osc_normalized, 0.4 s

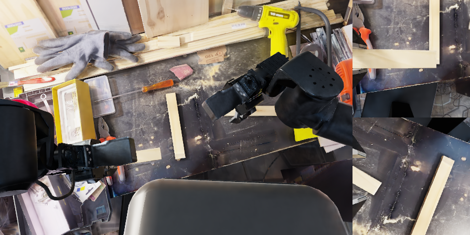R 333 -94 74, -15 21 -97, 82 58 0, 55. L 175 197 140, 6 -26 -97, -98 -20 0, 28. Camera 151 36 836, 19 1 -98, 5 -100 0

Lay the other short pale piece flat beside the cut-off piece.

[0.065, -0.330, 0.014, 0.001, -0.005, -0.683, -0.12, 0.000, 0.000, 0.000, 0.000, 0.000, 0.000, 1.00]
